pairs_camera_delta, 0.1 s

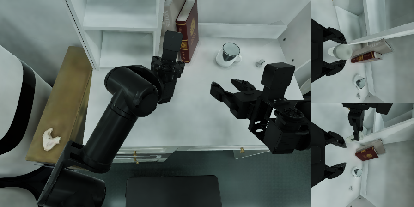R 222 -69 582, -17 -52 84, 98 -13 12, 61. L 52 -164 678, 14 -48 87, 97 23 -3, 60. Camera 719, 6 -40 -91

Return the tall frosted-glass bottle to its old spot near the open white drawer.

R: position x=+0 y=+0 z=+0 grip=+1 | L: position x=+8 y=+4 z=+0 rotation rx=+0.3 ry=+0.2 rz=+0.3 grip=-13
